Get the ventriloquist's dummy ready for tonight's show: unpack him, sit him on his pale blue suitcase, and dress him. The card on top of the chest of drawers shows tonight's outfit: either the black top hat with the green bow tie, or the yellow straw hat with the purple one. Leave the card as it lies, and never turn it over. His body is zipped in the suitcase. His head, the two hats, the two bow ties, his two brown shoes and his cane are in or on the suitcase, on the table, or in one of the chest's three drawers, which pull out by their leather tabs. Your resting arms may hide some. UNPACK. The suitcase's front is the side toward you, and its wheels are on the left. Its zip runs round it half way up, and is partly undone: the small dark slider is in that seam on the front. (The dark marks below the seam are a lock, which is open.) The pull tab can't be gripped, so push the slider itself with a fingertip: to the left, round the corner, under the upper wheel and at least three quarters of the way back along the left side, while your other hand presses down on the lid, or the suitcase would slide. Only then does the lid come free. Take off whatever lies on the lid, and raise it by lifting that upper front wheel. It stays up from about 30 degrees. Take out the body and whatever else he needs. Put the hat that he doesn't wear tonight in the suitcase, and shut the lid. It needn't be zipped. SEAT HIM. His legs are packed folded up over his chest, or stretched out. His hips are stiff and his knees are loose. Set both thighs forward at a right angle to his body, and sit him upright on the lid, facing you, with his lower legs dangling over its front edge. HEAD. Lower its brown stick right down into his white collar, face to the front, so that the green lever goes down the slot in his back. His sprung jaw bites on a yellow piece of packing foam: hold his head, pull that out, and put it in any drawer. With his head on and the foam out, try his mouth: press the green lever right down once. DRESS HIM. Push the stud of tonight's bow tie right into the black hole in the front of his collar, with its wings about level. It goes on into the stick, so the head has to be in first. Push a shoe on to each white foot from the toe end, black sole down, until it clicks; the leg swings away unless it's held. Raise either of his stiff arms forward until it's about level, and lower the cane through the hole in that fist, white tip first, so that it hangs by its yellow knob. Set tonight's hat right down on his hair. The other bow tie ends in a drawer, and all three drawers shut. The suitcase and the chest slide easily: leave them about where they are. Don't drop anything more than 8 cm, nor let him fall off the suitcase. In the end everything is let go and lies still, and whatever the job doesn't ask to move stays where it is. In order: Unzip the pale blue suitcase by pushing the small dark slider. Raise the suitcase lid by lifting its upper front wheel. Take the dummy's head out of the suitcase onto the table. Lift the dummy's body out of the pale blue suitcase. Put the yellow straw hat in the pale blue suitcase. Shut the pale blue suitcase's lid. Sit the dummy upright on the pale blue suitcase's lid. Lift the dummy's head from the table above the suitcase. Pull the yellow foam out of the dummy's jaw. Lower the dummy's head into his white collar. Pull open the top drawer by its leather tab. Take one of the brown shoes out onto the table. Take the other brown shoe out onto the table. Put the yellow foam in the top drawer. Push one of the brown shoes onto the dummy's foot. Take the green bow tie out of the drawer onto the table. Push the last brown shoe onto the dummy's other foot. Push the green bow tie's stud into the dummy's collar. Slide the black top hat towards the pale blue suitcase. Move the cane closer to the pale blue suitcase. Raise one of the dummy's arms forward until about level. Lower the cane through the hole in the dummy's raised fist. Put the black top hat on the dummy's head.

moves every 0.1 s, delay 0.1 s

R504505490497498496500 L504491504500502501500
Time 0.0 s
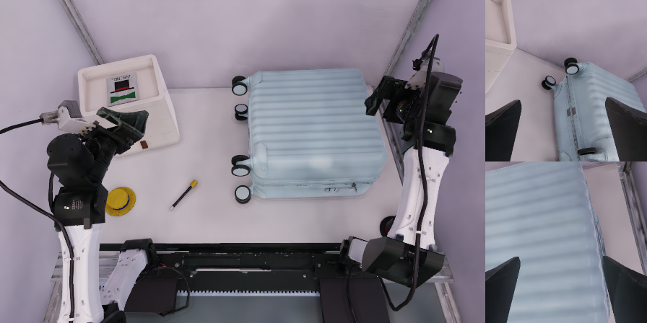C559 R587653386501539592598519491085 L425640368512503599577437493086

R509509480495496492500 L508482509500504503500
R515521462490491486460 L524476524498509509460
R519529447487487482460 L539468534497515514460
R514539439486481481460 L551475539497518519460
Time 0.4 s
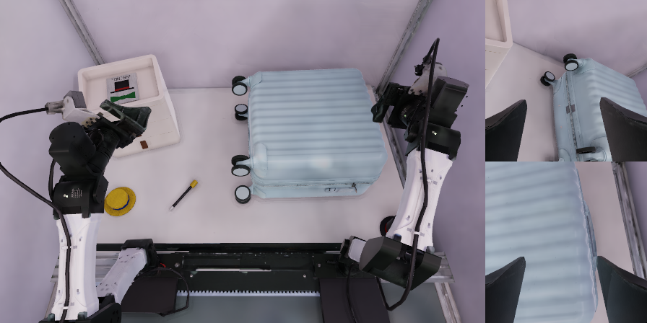C559 R592657381502545589599512491060 L429639373518508598578438491061

R507546438486477483460 L552487539496517521460
R498555443488474488460 L553501533497516522460
R491559448490473492474 L554504527498516522475
R483562455496472496500 L554503521501516521500
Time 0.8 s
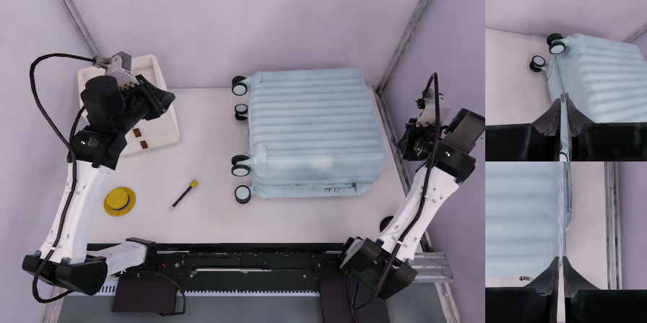C559 R599674360498559581600498504000 L452641388538525589585453476000

R477561460501471499500 L555504519502516520500
R470561472510472503500 L556509515502516520500
R467559483517473506500 L558513512503517520500
R458556496525475509500 L558515508503517519500
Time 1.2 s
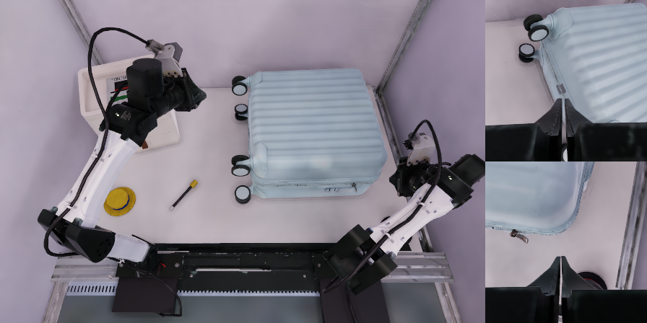C559 R595697347480560577597502523000 L472649394549537579587469461000

R455550504532477510500 L558516505504516518500
R467526509529483506500 L557518501505516517500
R483504512523490501500 L556519498505516516500
R498485513518495497500 L554523495505516516500
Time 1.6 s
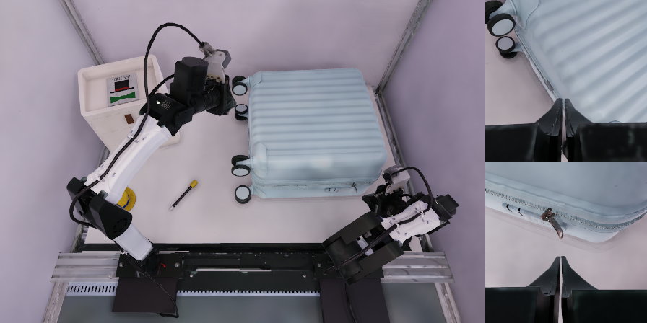C559 R584714345461543582592508539000 L492661394556548568582483445000

R499484510513497498500 L552524494505515515500
R496488506509498501500 L546528493505514514500
R495490505507498502500 L540530492504512513500
R496491503505499502500 L525526496505508508500
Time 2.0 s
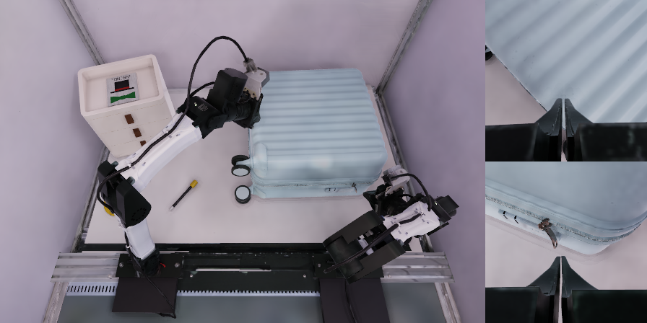C559 R585712347461538584591501542000 L506674391557557559575493434000

R496494502503500503500 L514521501506504504500
R497496501 L503516501504502502500
R498498500 L496523497499501505500
R498499499 L492531492495501509500
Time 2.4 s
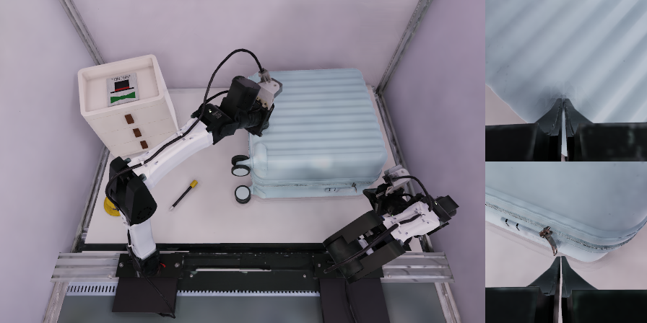C559 R584710348460534585591499542000 L511679391559556558571498430000

L489539489491500512500
L486546486489500515500
L484554484487500517500
L484554484487500517500
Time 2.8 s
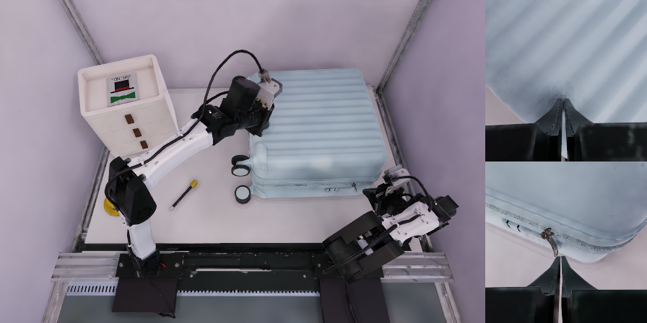C559 R584709348461534585591500542000 L511679391559556558571498430000

L484553484487500516500
L485552485487500516500
L485552485487500516500
L485552485487500516500
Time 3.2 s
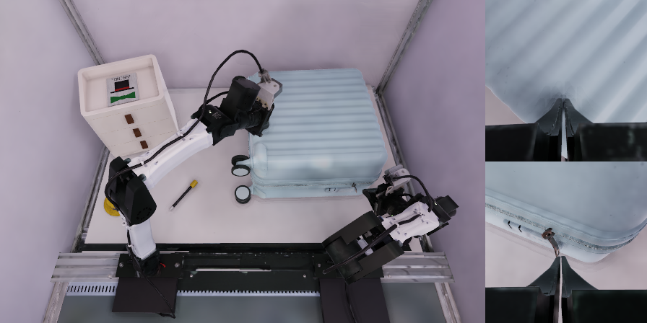C559 R584709348460534585591501542000 L511679391559556558571498430000

L485552485487500516500
L485552485487500516500
L485552485487500516500
L485552485487500516500
L485552485487500516500
L485552485487500516500
L485552485487500516500
L485552485487500516500
R499506508 L485552485487500516500
R497511516500501499500 L485552485487500516500
R495511520 L485552485487500516500
R497509520 L485552485487500516500
R505503516501503499500 L485552485487500516500
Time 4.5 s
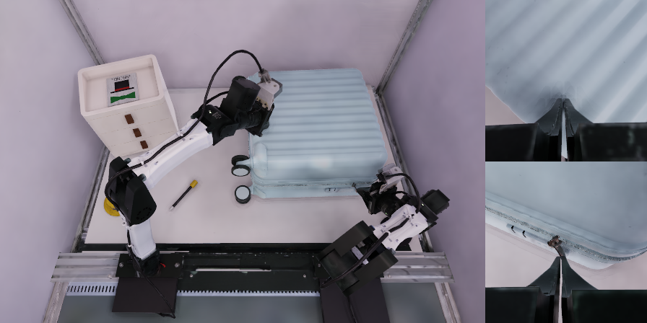C559 R580712351459534584590501544000 L511679391559556558571498430000

R508502511501504499500 L485552485487500516500
R505501507 L485552485487500516500
R501503504 L485552485487500516500
R499503503 L485552485487500516500
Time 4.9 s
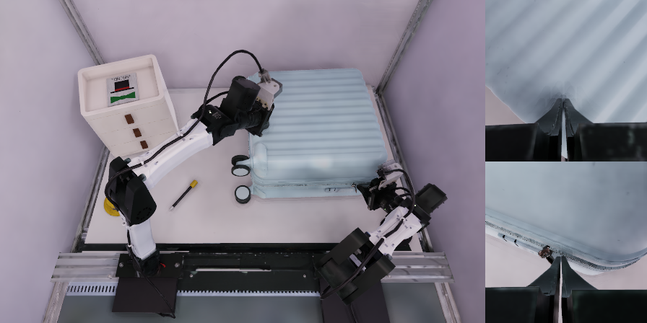C559 R581712354461534586591502541000 L511679391559556558571498430000

R498503503 L485552485487500516500
R498504502 L485552485487500516500
R498504502 L485552485487500516500
R498504502 L485552485487500516500
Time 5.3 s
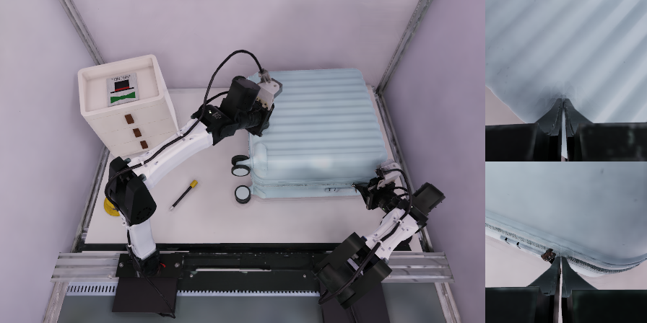C559 R580711354462534586592501540000 L511679391559556558571498430000

R497504502 L485552485487500516500
R490504501500498501500 L485552485487500516500
R484504500499497503500 L485552485487500516500
R477504499499497504500 L485552485487500516500
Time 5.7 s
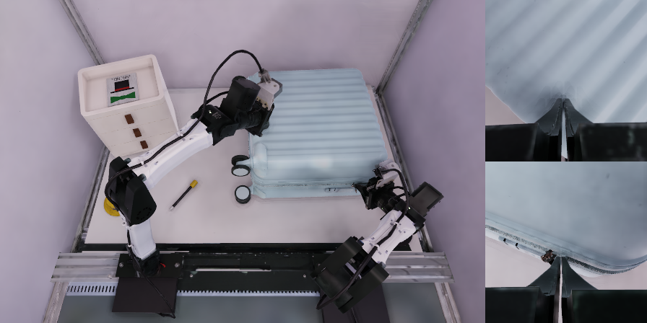C559 R580711354463534586592499540000 L511679391559556558571498430000

R472505498499497505500 L485552485487500516500
R469505498499497505500 L485552485487500516500
R468505498498498506500 L485552485487500516500
R468505498498498508500 L485552485487500516500
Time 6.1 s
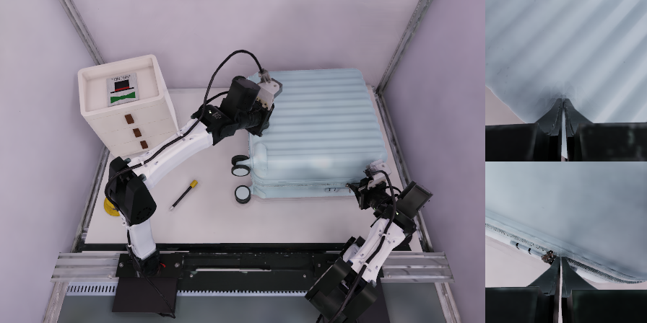C559 R574711354463535586591495541000 L511679391559556558571498430000

R469505498497499508500 L485552485487500516500
R470505499497499508500 L485552485487500516500
R470504499497499508500 L485552485487500516500
R471504499497499508500 L485552485487500516500
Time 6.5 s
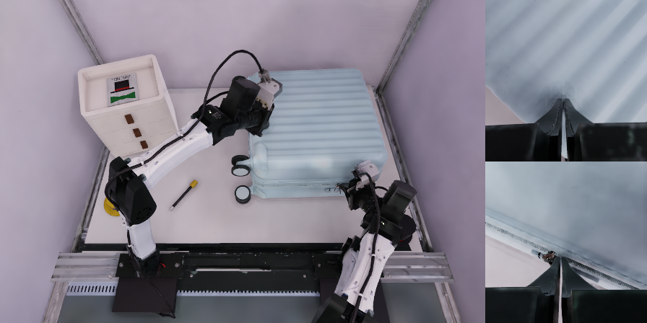C559 R566711354462534586590494542000 L511679391559556558571498430000

R472504499497500507500 L485552485487500516500
R472504500498500506500 L485552485487500516500
R473504500498500506500 L485552485487500516500
R475503501498500506500 L485552485487500516500
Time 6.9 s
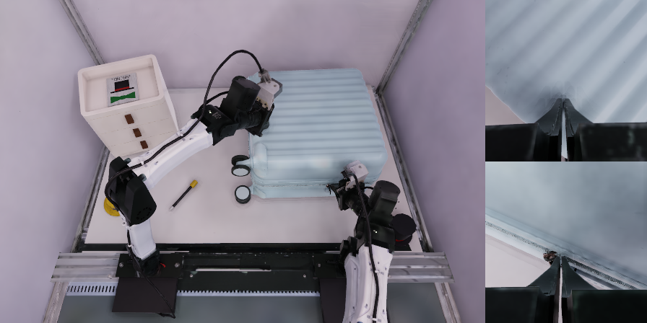C559 R559711354461534586590495543000 L511679391559556558571498430000

R476503502498501506500 L485552485487500516500
R476503503499501506500 L485552485487500516500
R476502503499501505500 L485552485487500516500
R477502504500501505500 L485552485487500516500
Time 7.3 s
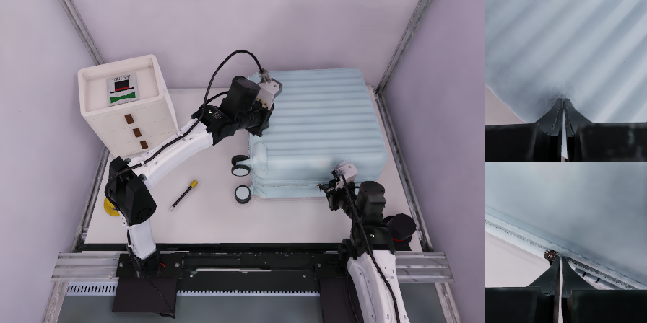C559 R552711354460534585590497544000 L511679391559556558571498430000

R477501504500501505500 L485552485487500516500
R475500504500501505500 L485552485487500516500
R474499505501501505500 L485552485487500516500
R473499505501501505500 L485552485487500516500
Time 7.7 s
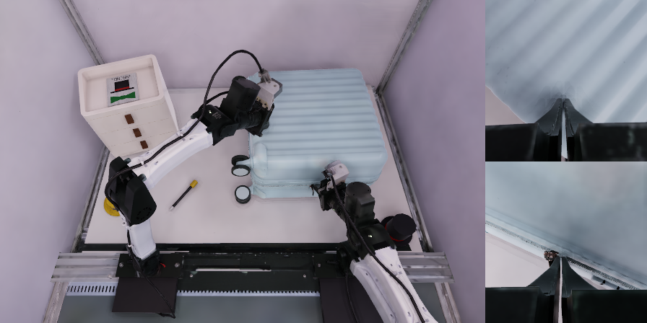C559 R545711354460535585590497543000 L511679391559556558571498430000

R473498505501501506500 L485552485487500516500
R472497504502502506500 L485552485487500516500
R471495504502502507500 L485552485487500516500
R470494504503503507500 L485552485487500516500
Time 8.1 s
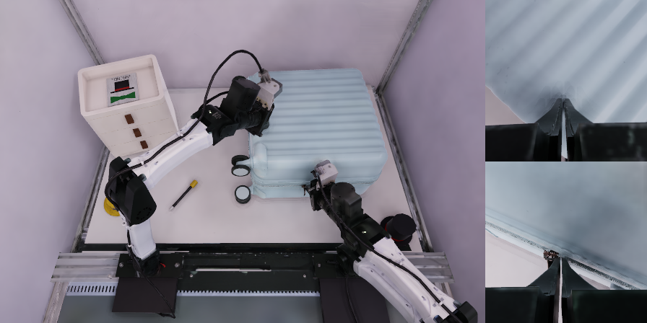C559 R539713354462537585591497542000 L511679391559556558571498430000

R470493504503503508500 L485552485487500516500
R470490504503504508500 L485552485487500516500
R469487505504504509500 L485552485487500516500
R468480508506505511500 L485552485487500516500
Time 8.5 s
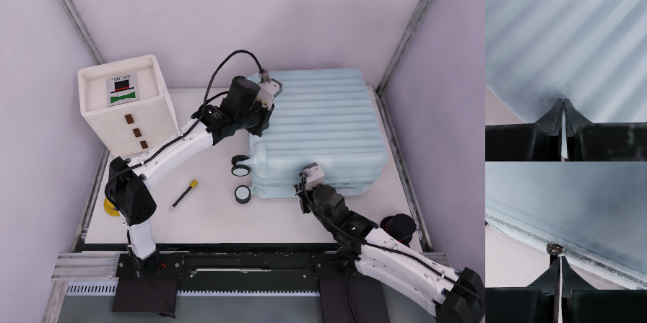C559 R531718351461542582590497544000 L511679391559556558571498430000

R473474513508509511500 L485552485487500516500
R481469515510510511500 L485552485487500516500
R483470515509510511500 L485552485487500516500
R484470514509510511500 L485552485487500516500
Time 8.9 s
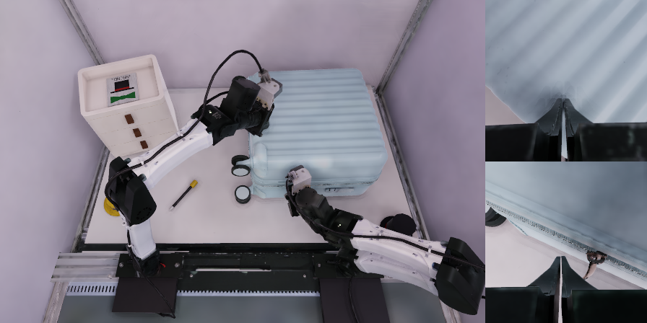C559 R525719351463544582590497543000 L511679391559556558571498430000

R483474513508509510500 L485552485487500516500
R486477511508508509500 L485552485487500516500
R489477511508508509500 L485552485487500516500
R489477511508508509500 L485552485487500516500
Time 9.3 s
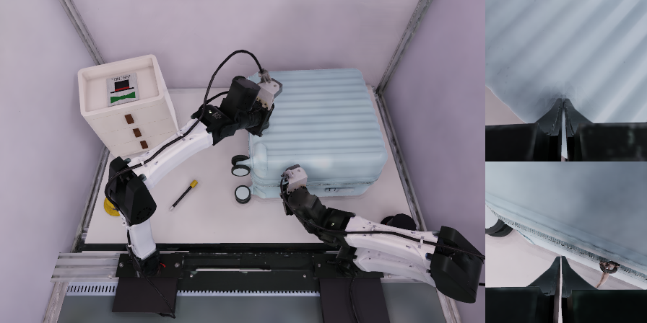C559 R522718352465542584592498539000 L511679391559556558571498430000

R487477511507507508500 L485552485487500516500
R485478510507507508500 L485552485487500516500
R486478510507507508500 L485552485487500516500
R489479509507506508500 L485552485487500516500
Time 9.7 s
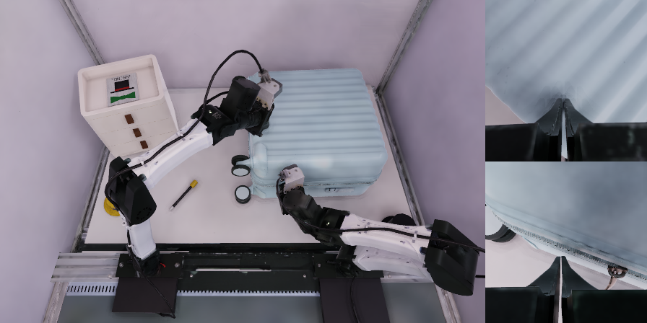C559 R519717352467541585593498537000 L511679391559556558571498430000

R492479509506506508500 L485552485487500516500
R494479509506505508500 L485552485487500516500
R494480509506505507500 L485552485487500516500
R495482508506504507500 L485552485487500516500
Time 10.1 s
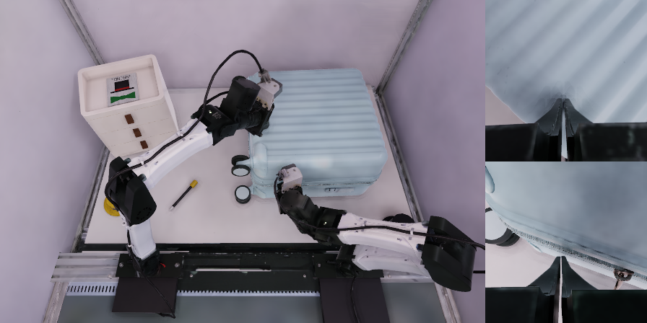C559 R518716353468540586593499536000 L511679391559556558571498430000

R495482508506504506500 L485552485487500516500
R495483507505503506500 L485552485487500516500
R496487505504502505500 L485552485487500516500
R497492503503502503500 L485552485487500516500
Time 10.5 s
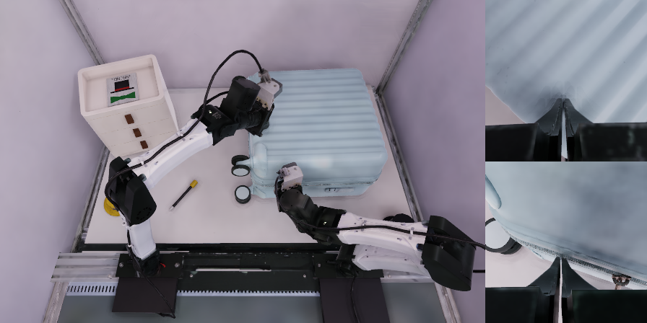C559 R517714354468537587594501534000 L511679391559556558571498430000

R498493503502502503500 L485552485487500516500
R499493503502502503500 L485552485487500516500
R500494503502501502500 L485552485487500516500
R500494503 L485552485487500516500
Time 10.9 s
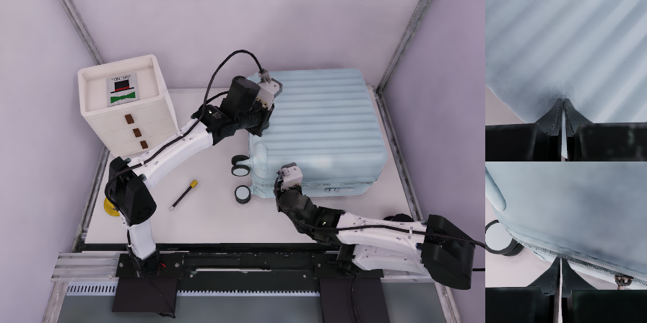C559 R517713354469536588594501533000 L511679391559556558571498430000

R499494503 L485552485487500516500
R499494502 L485552485487500516500
R499495497501501502500 L485552485487500516500
R499496492501502501500 L485552485487500516500
R507498487501503500500 L485552485487500516500
R515502482500501497500 L485552485487500516500
R531510484498498495500 L485552485487500516500
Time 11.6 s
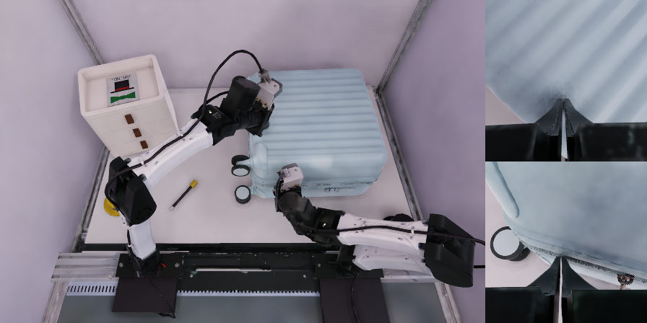C559 R516708352469529590595506531000 L511679391559556558571498430000

R543519487497495491500 L485552485487500516500
R551530490495493487500 L485552485487500516500
R550539490493489483500 L485552485487500516500
R544543488491486480500 L485552485487500516500
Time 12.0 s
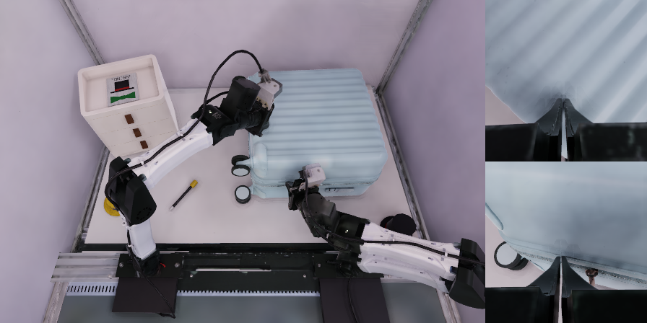C559 R527701353469521593595513529000 L511679391559556558571498430000

R539547485490484479500 L485552485487500516500
R524550490488483480500 L485552485487500516500
R509552495487483481500 L485552485487500516500
R492554498485482483500 L485552485487500516500
